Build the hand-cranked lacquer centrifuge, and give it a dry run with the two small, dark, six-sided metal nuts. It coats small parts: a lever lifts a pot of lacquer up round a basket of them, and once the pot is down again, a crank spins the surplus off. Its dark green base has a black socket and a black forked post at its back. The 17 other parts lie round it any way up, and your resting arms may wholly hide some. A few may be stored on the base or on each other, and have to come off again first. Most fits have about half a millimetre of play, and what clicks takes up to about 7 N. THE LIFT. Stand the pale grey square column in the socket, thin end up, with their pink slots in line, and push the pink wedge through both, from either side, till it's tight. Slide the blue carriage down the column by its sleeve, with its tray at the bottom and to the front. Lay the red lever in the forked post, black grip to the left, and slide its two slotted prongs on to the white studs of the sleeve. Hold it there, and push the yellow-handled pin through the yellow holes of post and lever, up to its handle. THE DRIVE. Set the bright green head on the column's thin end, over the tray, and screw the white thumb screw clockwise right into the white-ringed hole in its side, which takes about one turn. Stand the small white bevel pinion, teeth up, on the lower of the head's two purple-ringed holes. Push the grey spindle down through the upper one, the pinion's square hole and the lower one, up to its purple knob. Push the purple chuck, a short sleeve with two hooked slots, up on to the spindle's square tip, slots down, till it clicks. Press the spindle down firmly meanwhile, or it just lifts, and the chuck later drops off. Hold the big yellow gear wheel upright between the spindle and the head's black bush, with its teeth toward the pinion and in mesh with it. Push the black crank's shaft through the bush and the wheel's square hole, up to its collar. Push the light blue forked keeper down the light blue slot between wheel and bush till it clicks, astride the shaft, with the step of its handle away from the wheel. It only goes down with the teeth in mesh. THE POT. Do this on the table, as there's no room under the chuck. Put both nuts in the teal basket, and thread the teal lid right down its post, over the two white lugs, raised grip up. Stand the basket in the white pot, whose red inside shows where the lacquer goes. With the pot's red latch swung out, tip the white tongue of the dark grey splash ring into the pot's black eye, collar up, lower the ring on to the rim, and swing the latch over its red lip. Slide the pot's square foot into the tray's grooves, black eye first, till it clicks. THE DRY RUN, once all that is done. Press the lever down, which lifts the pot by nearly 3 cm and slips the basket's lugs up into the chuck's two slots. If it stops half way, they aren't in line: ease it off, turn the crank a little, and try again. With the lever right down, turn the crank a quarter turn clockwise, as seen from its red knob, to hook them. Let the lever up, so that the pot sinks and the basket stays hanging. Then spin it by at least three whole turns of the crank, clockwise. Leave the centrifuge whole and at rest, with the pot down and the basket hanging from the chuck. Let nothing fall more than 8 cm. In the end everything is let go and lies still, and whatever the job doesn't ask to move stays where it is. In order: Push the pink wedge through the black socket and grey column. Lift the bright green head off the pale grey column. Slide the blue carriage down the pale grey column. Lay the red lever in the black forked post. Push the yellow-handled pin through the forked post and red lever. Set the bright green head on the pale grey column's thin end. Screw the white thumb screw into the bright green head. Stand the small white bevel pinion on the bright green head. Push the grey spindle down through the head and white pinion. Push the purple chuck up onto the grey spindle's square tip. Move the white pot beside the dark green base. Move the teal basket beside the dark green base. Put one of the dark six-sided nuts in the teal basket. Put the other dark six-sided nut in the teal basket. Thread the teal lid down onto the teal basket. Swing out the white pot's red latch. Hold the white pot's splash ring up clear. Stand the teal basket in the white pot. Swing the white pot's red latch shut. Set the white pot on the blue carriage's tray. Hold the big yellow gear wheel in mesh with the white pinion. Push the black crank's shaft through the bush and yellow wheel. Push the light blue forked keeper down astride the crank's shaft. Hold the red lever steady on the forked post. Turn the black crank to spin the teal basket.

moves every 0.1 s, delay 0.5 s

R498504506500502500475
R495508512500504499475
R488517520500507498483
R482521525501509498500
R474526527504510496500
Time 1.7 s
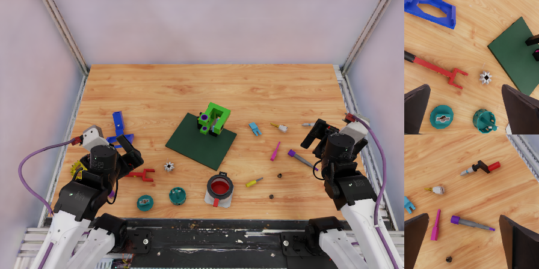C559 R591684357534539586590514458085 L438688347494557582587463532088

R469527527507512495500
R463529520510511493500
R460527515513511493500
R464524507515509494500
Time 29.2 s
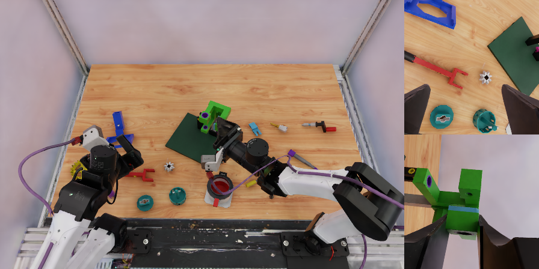C559 R508682372429511570492401508033 L438688347494557582587463532088

R497482504506500505490
R497488507505500504490
R497492508504500503490
R496493507504500503490
R497497507503500502490
R497500508502500501490
R497503508
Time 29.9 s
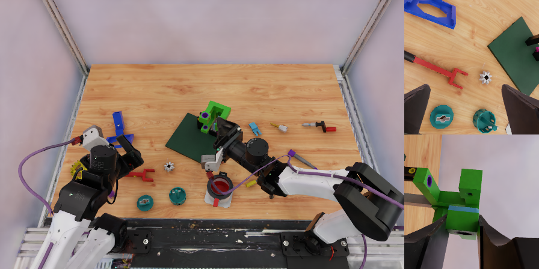C559 R508682372429511570492401508033 L438688347494557582587463532088

R497506509501500499490
R497509509500500498490
R498512510499500497490
R498513510498500496490
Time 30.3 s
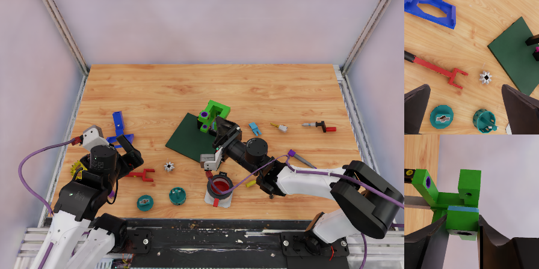C559 R507682373429508570495400507032 L438688347494557582587463532088

R498513509498500496490
R499513509498501496490
R499513509498501496490
R499513509498501496490
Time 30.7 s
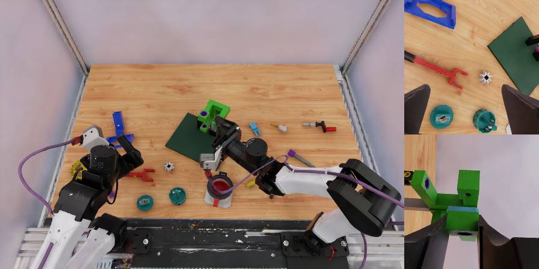C559 R506682373429507570496400506032 L438688347494557582587463532088

R499513509498501496490
R499513509498501496490
R499513509498501496490
R499513509498501496490
R501509503498500497490
R502507498499500497490
R503505495
R503505495
R506501488500500499490
R509497483500500500490
R510497484
R507496486
R503495489
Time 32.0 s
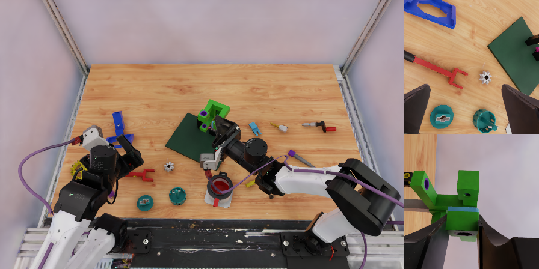C559 R506682373429507570496400506032 L438688347494557582587463532088

R503494489
R503494489
R503494489
R503494489
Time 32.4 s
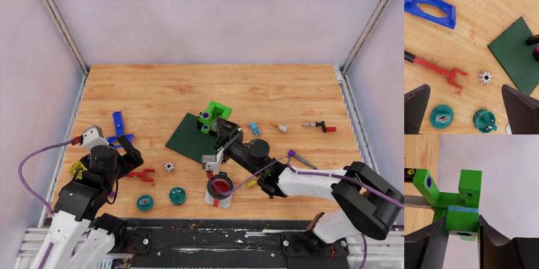C559 R508682372429509570494400507033 L438688347494557582587463532088

R503494489
R500497494
R498498499
R496500502
R496500505501500501490
R495501508
R495502509
R495503509500500500490
R496504511
R496505512
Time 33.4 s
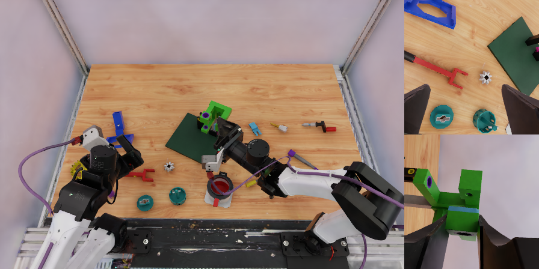C559 R508682372429509570495400507033 L438688347494557582587463532088

R497506511
R498506510
R498506510
R499506510
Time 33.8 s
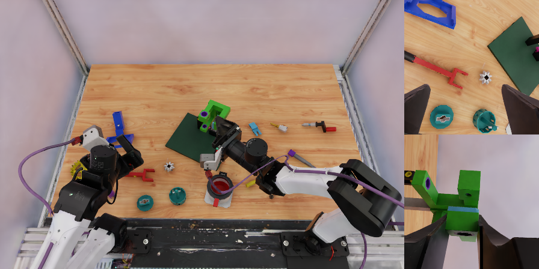C559 R507682373429508570495400506032 L438688347494557582587463532088

R499506510
R499506510
R499506510
R498506510
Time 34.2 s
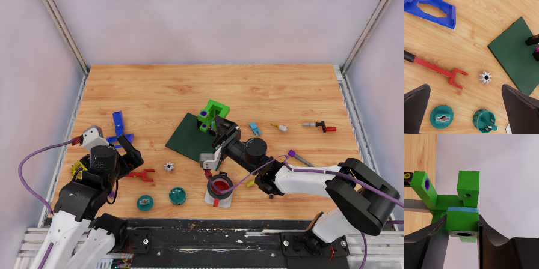C559 R506682373428507570496400506032 L438688347494557582587463532088

R501497502504500502490
R504489494510499505490
R504489494509499505490
R504489495509499505490
R502488497507499504490
R501488498507499503490
R501488498507499503490
R501488498507499503490
R501488498507500503490
R501488499506500503490
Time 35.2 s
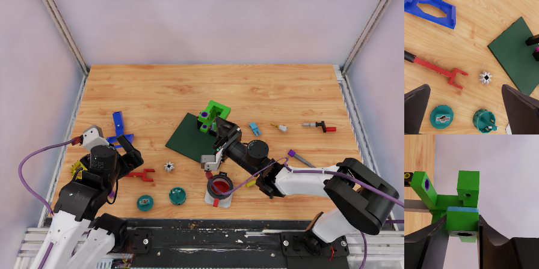C559 R507682372428504569498400504032 L438688347494557582587463532088

R501489499505500503490
R501490500504500502490
R500491500503500502490
R500493500
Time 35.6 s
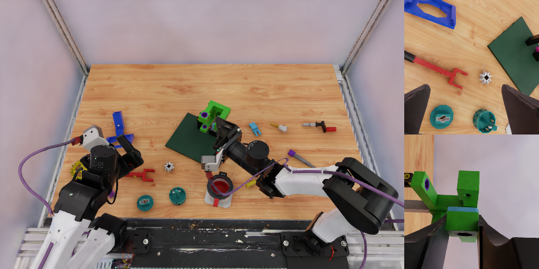C559 R507682372428503569498400502032 L438688347494557582587463532088

R500494500
R500496500
R500497500
hold
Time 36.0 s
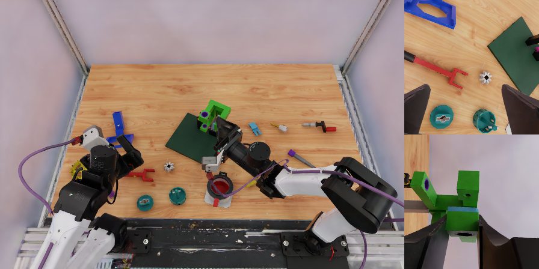C559 R507681372427500569499400500032 L438688347494557582587463532088

hold
R501491501503501503490
R501481501506501505490
R501479500506501505490
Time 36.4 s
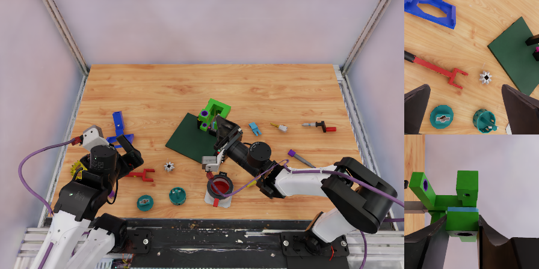C559 R507679372427498569501400498032 L438688347494557582587463532088

R501477500506501505490
R501478500505501505490
R501479500505501504490
R501479500505501505490
R501479500505501504490
R501479500505501505490
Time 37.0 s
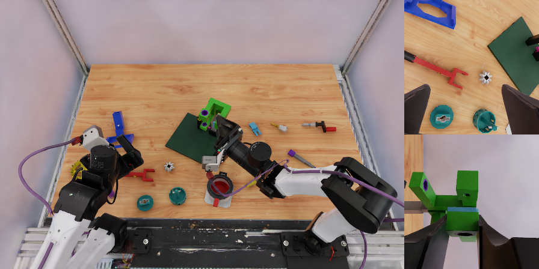C559 R507678372428496569502400497032 L438688347494557582587463532088

R501479500505501504490
R501479500505501504490
R501480501505501504490
R500485501504500503490
R499496502
R499516501495500497490
R497526501492500494490
R498526502492500494490
R499525502493500495490
R500521502494500496490
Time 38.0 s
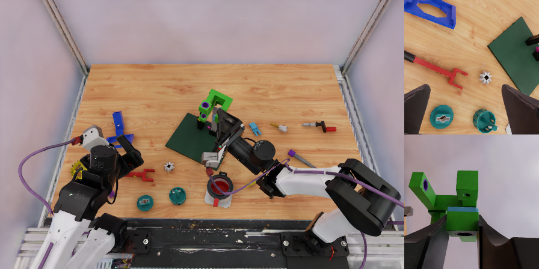C559 R507667372429483568510402486032 L438688347494557582587463532088

R499517501495500497490
R499515500496500498490
R500511500497500498490
R501507500
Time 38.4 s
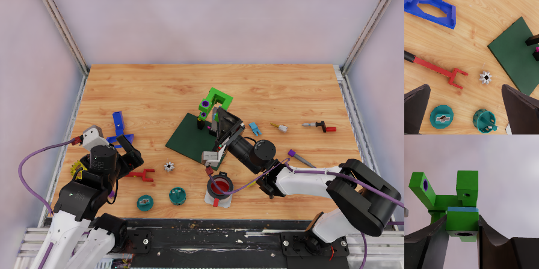C559 R507669372428486568508401488032 L438688347494557582587463532088

R502501500
R501498500
R501497500
R501497500
